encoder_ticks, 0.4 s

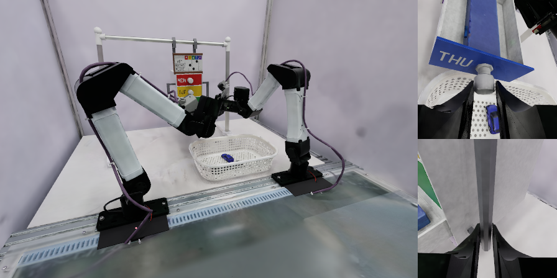R joints 18 103 49 56 -27 0, 452 -84 183, 72 69 3, 69 -72 2, 12. L joints -75 78 37 18 -66 -52, 227 19 175, 98 -13 -16, -3 -86 51, 24. Camera -499 243 456, 86 -30 -40, -33 -94 0
2249,3220,2601,2687,1746,2046,12,1192,2934,2467,2256,1298,1457,24

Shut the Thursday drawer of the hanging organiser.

2252,3217,2599,2673,1723,2050,0,1255,2956,2481,2310,1358,1512,0
